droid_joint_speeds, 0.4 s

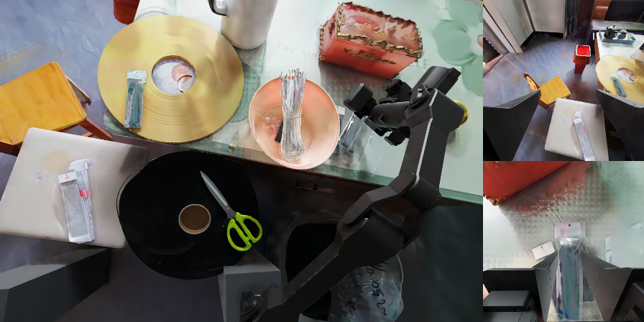R joints -37 145 133 -56 -10 1, 478 -625 48, 39 -8 -92, -56 -81 -16, 30. L joints 1 69 74 -44 -1 1, 351 314 287, 78 2 -63, 1 -100 -2, 86. Camera 230 -192 602, 20 -14 -97, -3 -99 14

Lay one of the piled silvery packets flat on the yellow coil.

[-0.01, -0.51, -0.25, 0.11, -0.03, -0.05, 0.74, 0.00, 0.00, 0.00, 0.00, 0.00, 0.00, 0.00]
